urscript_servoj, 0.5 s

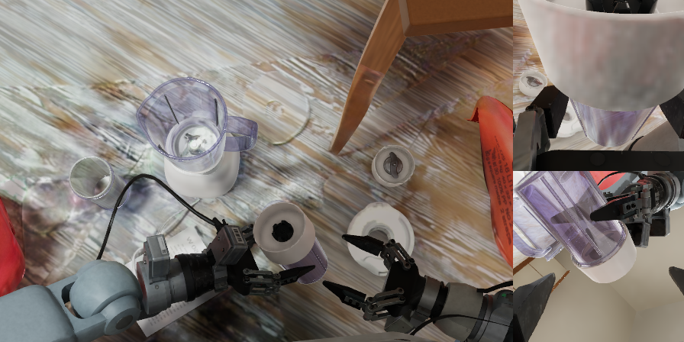R joints -80 5 -33 124 -108 -41 26, 183 -84 405, 48 87 -9, -64 42 64, 101. L joints 44 -24 49 -120 -57 -6 17, 204 -43 344, 15 -95 -27, -84 -27 47, 70. Camera 140 31 1333, 19 -2 -98, -10 -99 0
servoj([-1.4013, 0.0862, -0.5720, 2.1561, -1.8838, -0.7225, 0.4540]) # right
rq_move(2) # right
servoj([0.7627, -0.4192, 0.8630, -2.0950, -0.9929, -0.1095, 0.2998]) # left
rq_move(80) # left

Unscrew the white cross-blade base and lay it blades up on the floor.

servoj([-2.1988, 0.2942, 0.3313, 2.1551, -2.5482, -0.7116, 0.1918]) # right
rq_move(0) # right
servoj([0.7627, -0.4168, 0.8618, -2.0982, -0.9962, -0.1084, 0.3018]) # left
rq_move(182) # left
